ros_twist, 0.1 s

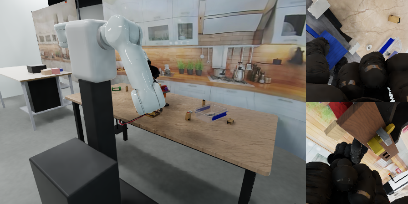R 378 -51 161, 73 36 -59, -44 -42 -80, 69, tips -31 -111 196, -30 -195 196, 6 -121 123, 17 -127 123, 27 -118 106. L 508 -6 175, 26 -11 -96, -32 -95 2, 30, tips -6 116 196, -12 159 200, 3 115 136, 20 117 137, 34 114 113. Camera -528 -766 485, 75 57 -34, 60 -80 0

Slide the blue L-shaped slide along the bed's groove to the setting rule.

right_twist: {linear: {x: 0.000, y: 0.000, z: 0.000}, angular: {x: 0.00, y: 0.00, z: 0.00}}
right_gripper: {position: 0.070}
right_thumb: {thumb_x: 0.000, thumb_y: 0.000, thumb_z: 0.000}
right_index: {index_x: 0.000, index_y: 0.000, index_z: 0.000}
right_middle: {middle_x: 0.000, middle_y: 0.000, middle_z: 0.000}
right_ring: {ring_x: 0.000, ring_y: 0.000, ring_z: 0.000}
right_little: {little_x: 0.000, little_y: 0.000, little_z: 0.000}
left_twist: {linear: {x: -0.001, y: -0.008, z: 0.000}, angular: {x: 0.00, y: 0.00, z: 0.00}}
left_gripper: {position: 0.031}
left_thumb: {thumb_x: 0.000, thumb_y: 0.000, thumb_z: 0.000}
left_index: {index_x: 0.000, index_y: 0.000, index_z: 0.000}
left_middle: {middle_x: 0.000, middle_y: 0.000, middle_z: 0.000}
left_ring: {ring_x: 0.000, ring_y: 0.000, ring_z: 0.000}
left_little: {little_x: 0.000, little_y: 0.000, little_z: 0.000}
